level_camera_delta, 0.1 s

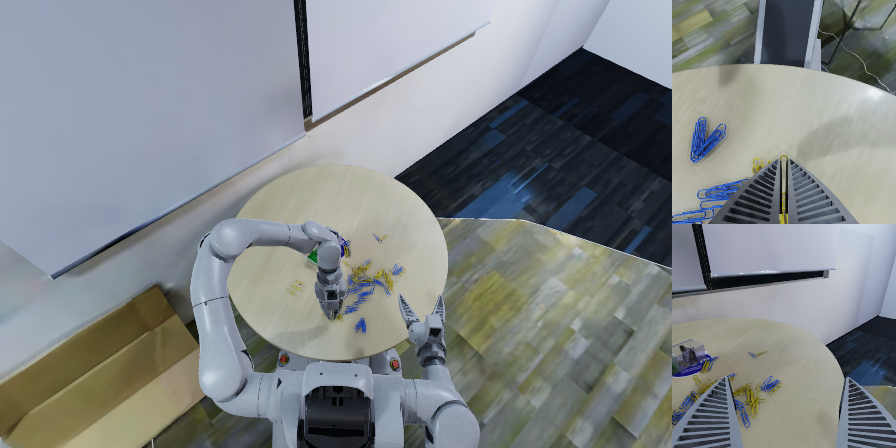R 276 1152 495, 3 34 94, 100 1 -4, 119. L -11 1278 481, 3 96 -29, -99 0 -10, 5. Camera 1317, 0 83 56, 100 0 0

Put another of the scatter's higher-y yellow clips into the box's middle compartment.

L504495504500500500501
